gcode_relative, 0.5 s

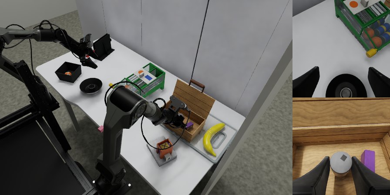R 410 -285 69, 77 -1 -64, -1 -100 0, 33. L 293 212 191, 52 -38 -77, -59 -81 1, 79. Camera -122 -603 836, 48 49 -73, 72 -70 0

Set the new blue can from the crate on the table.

T1 G91 G1 X-1.7 Y-1.0 Z1.9 A0.0 B-0.3 C-0.4 S26.1
T2 G91 G1 X0.0 Y0.0 Z0.0 A0.0 B0.0 C0.0 S79.9
